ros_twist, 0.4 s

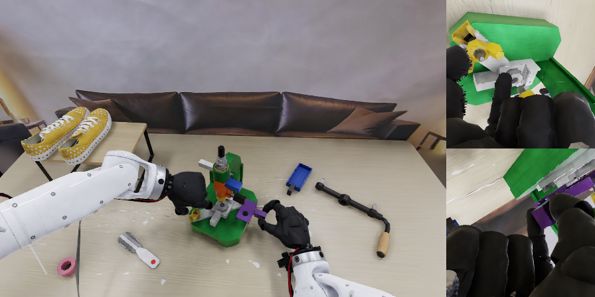R 451 -119 75, 44 86 -25, -89 46 0, 14, tips -37 -137 192, -18 -151 190, -42 -128 96, -29 -131 86, -8 -124 83. L 467 72 96, -1 0 -100, 38 -93 0, 38, tips -22 128 202, -14 172 189, -28 134 93, -16 135 89, 2 128 78. Camera 83 -17 686, 72 1 -69, 1 -100 -1

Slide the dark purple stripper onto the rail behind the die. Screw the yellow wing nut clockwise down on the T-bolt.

right_twist: {linear: {x: 0.000, y: 0.000, z: 0.000}, angular: {x: 0.00, y: 0.00, z: 0.00}}
right_gripper: {position: 0.000}
right_thumb: {thumb_x: 0.000, thumb_y: 0.000, thumb_z: 0.000}
right_index: {index_x: 0.000, index_y: 0.000, index_z: 0.000}
right_middle: {middle_x: 0.000, middle_y: 0.000, middle_z: 0.000}
right_ring: {ring_x: 0.000, ring_y: 0.000, ring_z: 0.000}
right_little: {little_x: 0.000, little_y: 0.000, little_z: 0.000}
left_twist: {linear: {x: 0.002, y: 0.009, z: -0.001}, angular: {x: 0.01, y: 0.00, z: 0.61}}
left_gripper: {position: 0.047}
left_thumb: {thumb_x: -0.007, thumb_y: -0.008, thumb_z: 0.002}
left_index: {index_x: -0.005, index_y: 0.007, index_z: 0.003}
left_middle: {middle_x: 0.000, middle_y: 0.000, middle_z: 0.000}
left_ring: {ring_x: 0.000, ring_y: 0.000, ring_z: 0.000}
left_little: {little_x: 0.000, little_y: 0.000, little_z: 0.000}
